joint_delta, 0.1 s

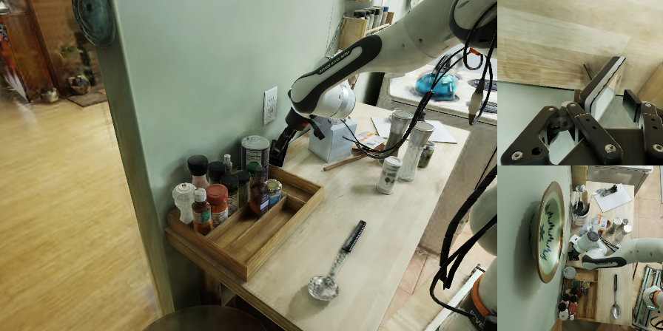R joints -41 34 34 -111 3 157 -45, 688 -71 52, 32 24 -92, -47 88 7, 56. Camera 22 550 590, 67 -50 -56, -59 -81 2

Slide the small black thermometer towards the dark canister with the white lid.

R533454477443532548610494
